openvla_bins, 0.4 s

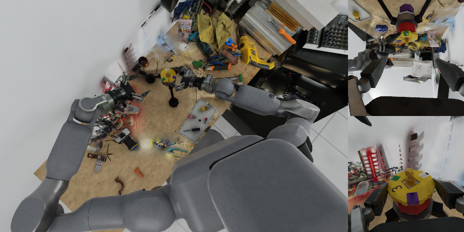R -28 -214 958, -91 -29 30, 34 -93 12, 81. L -138 -155 853, 65 -45 62, -60 -80 5, 87. Camera 1094, 0 -12 -99

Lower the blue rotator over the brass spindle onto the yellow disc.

128 128 127 128 128 128 255 128 128 128 128 128 128 255
